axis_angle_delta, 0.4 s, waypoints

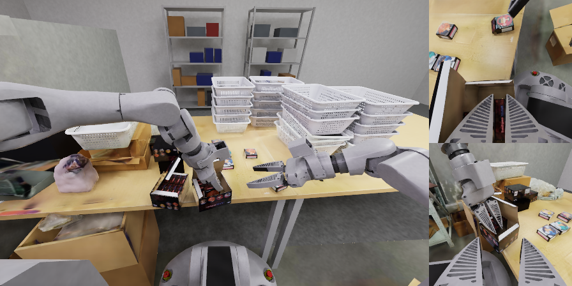R 229 -121 167, 35 79 -50, 92 -40 0, 83. L 264 2 88, 28 -33 -90, -93 -32 -17, 22. Base. Camera -239 24 581, 86 -1 -51, 0 -100 1

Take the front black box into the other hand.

right position: 0.0 0.0 0.3; rotation: 0.36 -0.93 0.08 0.5; gripper: 8.5
left position: -0.9 -0.6 4.6; rotation: 0.49 0.84 0.22 0.6; gripper: 1.8
base: 0.0 0.0 0.0
